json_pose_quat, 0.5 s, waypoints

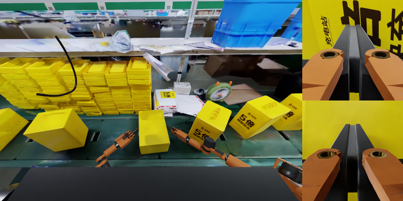R 522 -138 124, 69 66 -29, -7 -34 -94, 0. L 500 127 123, 73 -67 -14, -68 -73 -1, 0. Base. Camera 54 0 921, 71 1 -70, 0 -100 -1
{"right": {"position": [0.522, -0.138, 0.124], "rotation": [0.521, -0.766, 0.240, -0.290], "gripper": 0.000}, "left": {"position": [0.500, 0.127, 0.123], "rotation": [0.237, 0.703, -0.278, 0.610], "gripper": 0.000}, "base": [0.000, 0.000, 0.000]}

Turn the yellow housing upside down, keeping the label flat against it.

{"right": {"position": [0.522, -0.142, 0.124], "rotation": [0.517, -0.768, 0.239, -0.291]}, "left": {"position": [0.500, 0.119, 0.125], "rotation": [0.238, 0.701, -0.280, 0.611]}}
